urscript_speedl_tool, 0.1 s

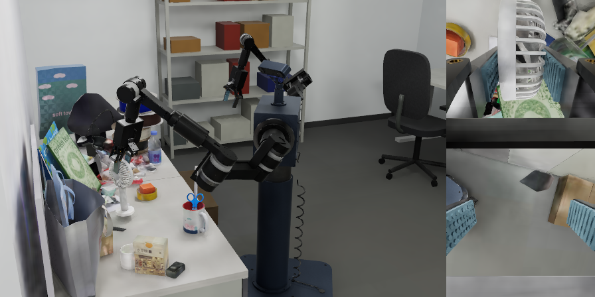R 34 707 2639, -29 96 5, -49 -19 85, 84. L -375 699 1711, -26 94 21, -63 0 -78, 37. Base. Head 50 37. Camera 911, 0 34 94, 100 0 0

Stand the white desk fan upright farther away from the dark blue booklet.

speedl(in_tool([0.000, 0.000, 0.000, 0.00, 0.00, 0.00]), a=5) # right
rq_move(0) # right
speedl(in_tool([0.036, 0.002, -0.024, -0.02, -0.03, 0.02]), a=5) # left
rq_move(255) # left
set_base([0.000, 0.000, 0.00])
set_head([0.00, 0.00])
